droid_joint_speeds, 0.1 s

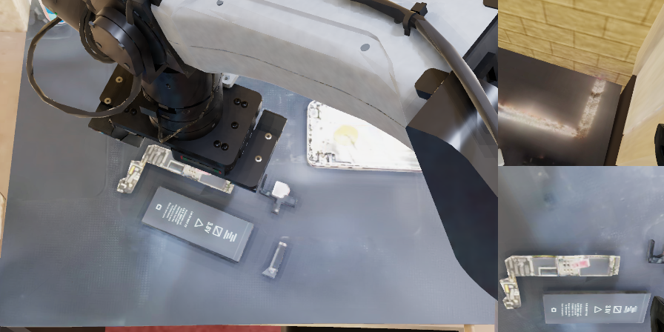R joints 33 109 79 -61 -1 74, 287 -44 55, -3 1 -100, -66 -75 1, 96. L joints 18 52 64 -49 14 9, 273 279 292, 81 1 -59, 3 -100 2, 98. Camera 32 -5 700, 33 -12 -94, -32 -95 1

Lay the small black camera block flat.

[0.08, -0.01, 0.61, -0.86, 0.06, 0.07, 0.03, 0.00, 0.00, 0.00, 0.00, 0.00, 0.00, 0.00]
